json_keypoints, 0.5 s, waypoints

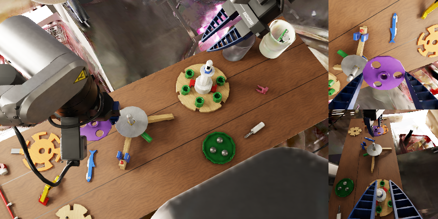R 404 -231 359, 3 76 -65, 100 -4 1, 23. L 391 69 267, 1 -1 -100, 41 91 -1, 80. Camera 131 19 878, 32 -16 -93, -45 -89 0
{"right": {"points": [400.8, -322.0, 437.8, 382.9, -230.4, 359.3, 426.1, -232.0, 359.5]}, "left": {"points": [390.0, 70.0, 387.2, 411.5, 114.2, 266.9, 370.5, 23.3, 267.5]}}

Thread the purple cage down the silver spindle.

{"right": {"points": [400.7, -322.1, 437.6, 382.7, -230.5, 359.1, 426.2, -232.0, 359.4]}, "left": {"points": [379.8, 19.7, 403.6, 405.4, 33.2, 283.5, 356.0, 1.2, 283.8]}}
